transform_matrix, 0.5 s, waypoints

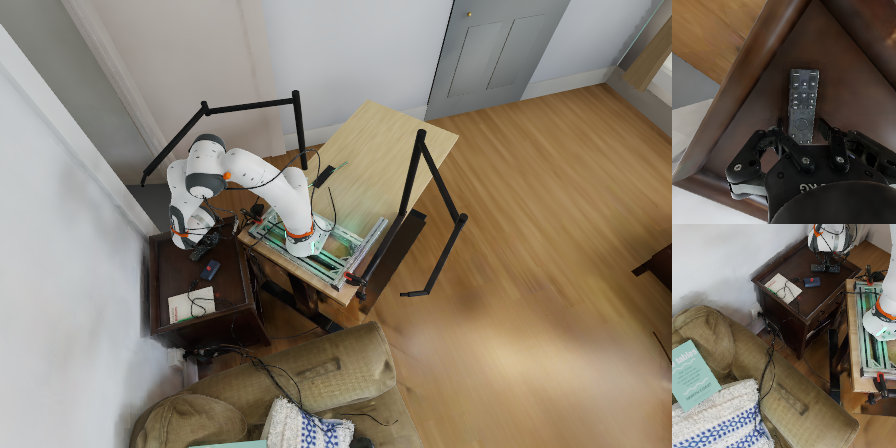R 227 -417 170, 0 1 -100, 0 100 1, 62. Camera 583 586 1640, -46 -31 -83, -57 83 0
matrix: -1.000 0.005 0.002 0.227 0.005 1.000 0.007 -0.417 -0.002 0.007 -1.000 0.170; gripper: 0.062

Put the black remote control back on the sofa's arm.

matrix: -1.000 -0.010 -0.001 0.228 -0.010 1.000 0.003 -0.417 0.001 0.003 -1.000 0.169
